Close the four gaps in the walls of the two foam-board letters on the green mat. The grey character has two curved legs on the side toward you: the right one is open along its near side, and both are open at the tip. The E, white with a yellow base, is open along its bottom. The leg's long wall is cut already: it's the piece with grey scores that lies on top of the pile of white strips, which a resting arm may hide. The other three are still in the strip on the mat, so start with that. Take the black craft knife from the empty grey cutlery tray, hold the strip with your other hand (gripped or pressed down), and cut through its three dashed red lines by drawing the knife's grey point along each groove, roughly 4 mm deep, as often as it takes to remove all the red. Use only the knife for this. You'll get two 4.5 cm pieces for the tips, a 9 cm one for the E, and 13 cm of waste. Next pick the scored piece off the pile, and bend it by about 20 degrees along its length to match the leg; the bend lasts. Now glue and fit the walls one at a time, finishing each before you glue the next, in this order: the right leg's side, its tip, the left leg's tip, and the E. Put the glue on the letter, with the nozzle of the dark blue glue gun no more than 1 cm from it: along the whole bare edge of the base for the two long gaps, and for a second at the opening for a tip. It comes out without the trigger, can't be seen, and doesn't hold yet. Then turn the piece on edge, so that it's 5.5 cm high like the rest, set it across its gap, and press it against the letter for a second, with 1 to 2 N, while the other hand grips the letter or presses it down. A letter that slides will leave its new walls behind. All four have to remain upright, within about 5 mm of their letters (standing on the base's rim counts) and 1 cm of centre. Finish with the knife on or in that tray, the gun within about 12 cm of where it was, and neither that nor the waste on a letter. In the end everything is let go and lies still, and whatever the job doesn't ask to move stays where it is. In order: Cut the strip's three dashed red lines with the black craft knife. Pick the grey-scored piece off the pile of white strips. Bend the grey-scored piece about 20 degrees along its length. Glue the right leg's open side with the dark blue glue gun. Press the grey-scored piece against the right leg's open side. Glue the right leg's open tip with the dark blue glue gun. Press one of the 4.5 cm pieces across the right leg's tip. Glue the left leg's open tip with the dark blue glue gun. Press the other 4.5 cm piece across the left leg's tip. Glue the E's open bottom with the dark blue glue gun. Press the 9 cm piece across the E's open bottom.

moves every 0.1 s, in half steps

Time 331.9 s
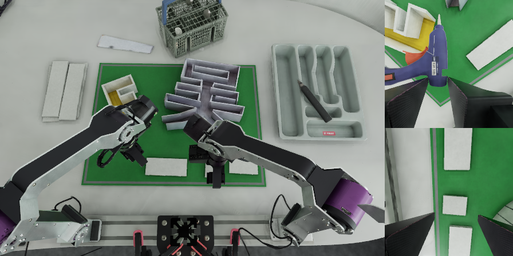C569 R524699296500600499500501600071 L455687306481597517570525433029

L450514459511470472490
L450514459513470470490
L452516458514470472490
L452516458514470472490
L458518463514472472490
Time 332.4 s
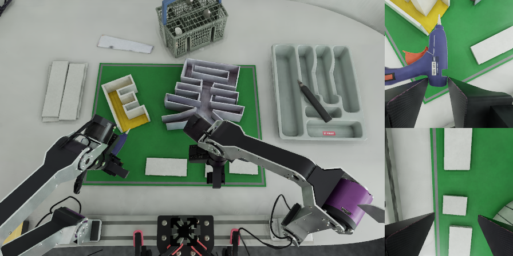C569 R524699296500600499500501600071 L445690297497598522587513452029

L460520469514470472490
L466532475510476479490
L469542477508484486490
L482560484504492493490
L492572492503496497490
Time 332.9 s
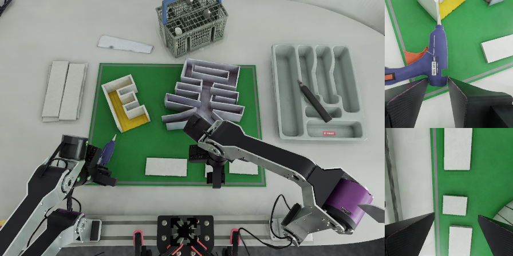C569 R524699296500600499500501600071 L437700292508595531595502468029

L497552494
L499538490
L500530500
L501530499
L500526494
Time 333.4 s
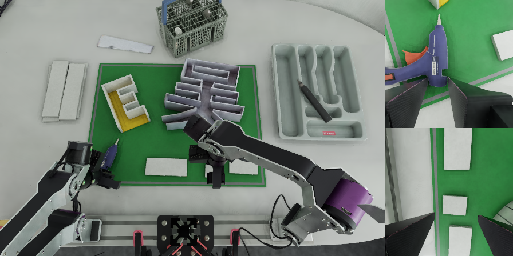C569 R524699296500600499500501600071 L437709291508595530595502468029

L500514497499500499516
L501506499499500499516
L501504499499500499513
hold
hold
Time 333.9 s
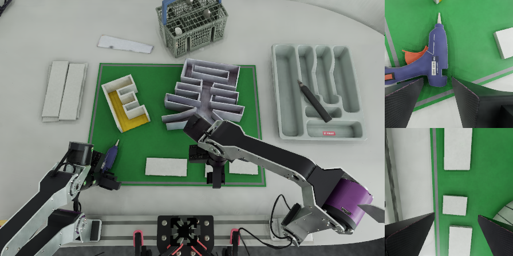C569 R524699296500600499500501600071 L437710291508595529595502468043

hold
hold
L499492496
L497484492
L497460494
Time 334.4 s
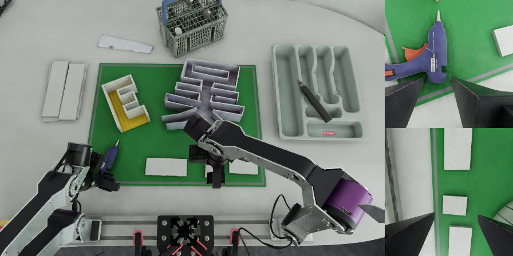C569 R524699296500600499500501600071 L437710289508596528595501468044

L499438501
L500424508507500499500
L501422510507500499500
L500450508
L501478507
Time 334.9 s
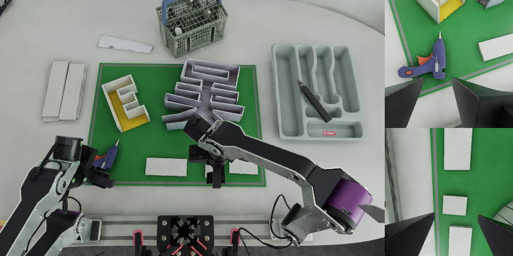C569 R524699296500600499500501600071 L437695290509595530595501469044

L500496500
hold
hold
R500526497500504500500
R500550494500506500500
R504562493
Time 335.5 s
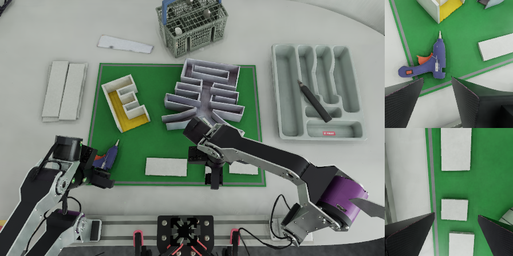C569 R523705296499600499502501600071 L437695290509595530595501469044

R506560494
R504540496
R504520496
R501510499
R500508500
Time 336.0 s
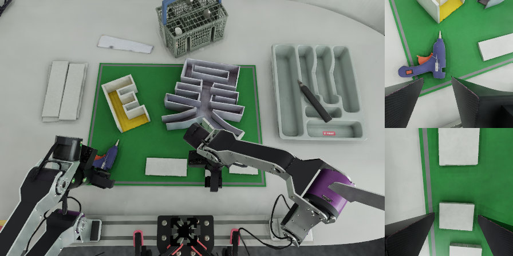C569 R524712295500600499503501600071 L437695290509595530595501469044

R500506500500500500460
R500504500500500500460
R500502500500500500460
R500502500500500500460
R500502500500500500460
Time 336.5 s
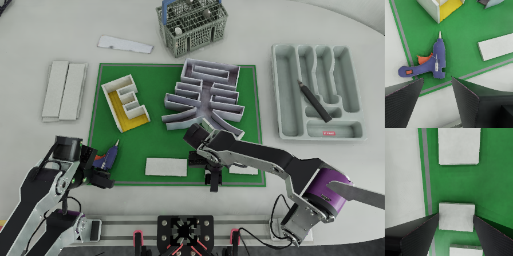C569 R524712295500600499503501600054 L437695290509595530595501469044

R500502500500500500460
R500482500
R500464500
R500444500
R493432507
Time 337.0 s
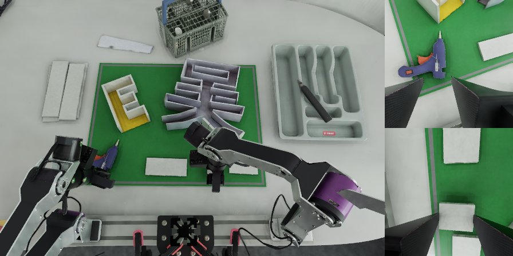C569 R525706294502600497502503600054 L437695290509595530595501469044

R492424508
R493418507
R493444507
R493474507
R497492503
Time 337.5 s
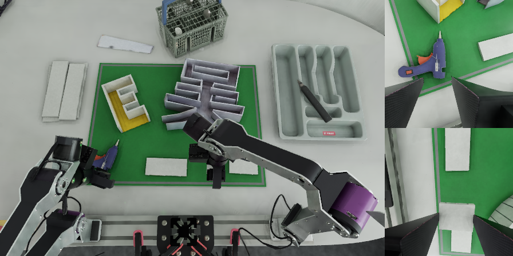C569 R524695295500600499502501600054 L437695290509595530595501469044

R500494500
R500494500
R500494500
R499496501
hold
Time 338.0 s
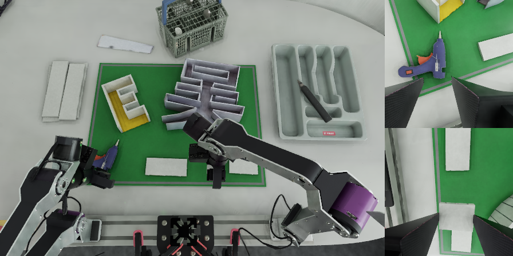C569 R524695295500600498502502600054 L437695290509595530595501469044

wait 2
R489488506492512508490
R476480510484526516490
R472476517483532517490
R473478516482530518490
R470480518482528518490 L517486508503514497520
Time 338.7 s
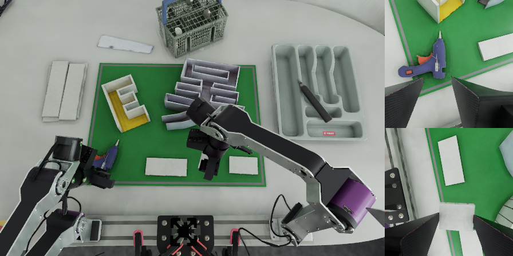C569 R518690296485598487523517596054 L437695290510595530594501467048

R469480520480530517490 L534472517506530494520
R467486518480530517490 L544464524507536493511
R467490518483528517490 L542464523506534492500
R472494517483528517490 L542464523506536492500
R476496516482530518490 L541464524506536492500
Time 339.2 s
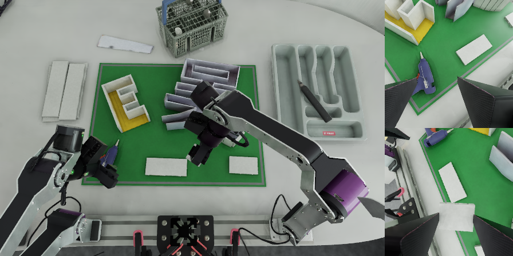C569 R510686299465591477542538582054 L447686295526592530580497440063

R477500514482530518490 L541466524504536493500
R479502513480530517490 L541466524506534494500
R480504511480528517490 L544466524506534492500
R480506511482528516490 L544466524506536492500
R477506511480530517490 L542466523504536493500
